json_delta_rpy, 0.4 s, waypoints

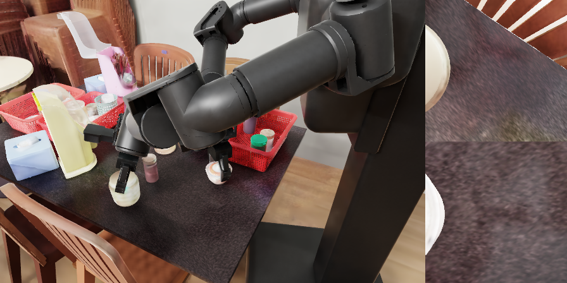R 256 9 51, -1 -1 -100, 50 -86 0, 85. L 529 128 83, 33 7 -94, 17 -99 -1, 84. Camera 169 759 700, 12 -81 -57, -99 -14 0

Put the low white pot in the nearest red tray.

{"right": {"position": {"x": -2.7, "y": -8.7, "z": 94.5}, "rotation": {"roll": 0.3, "pitch": -0.4, "yaw": 0.0}, "grip": 0.68}, "left": {"position": {"x": -7.5, "y": -15.2, "z": 95.4}, "rotation": {"roll": -0.3, "pitch": -0.7, "yaw": -7.5}, "grip": 0.67}}
